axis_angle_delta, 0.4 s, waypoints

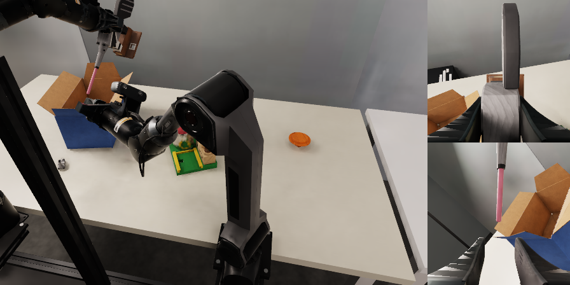R 231 110 233, 55 84 -2, 61 -42 -68, 32. L 399 120 371, 83 -17 -53, -20 -98 0, 34. Camera -316 -294 630, 75 15 -64, 20 -98 1

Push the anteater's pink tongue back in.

right position: 2.8 3.2 0.8; rotation: 0.40 0.91 0.15 1.8; gripper: 3.1
left position: 0.0 0.0 0.0; rotation: 0.69 0.71 0.16 0.1; gripper: 0.0
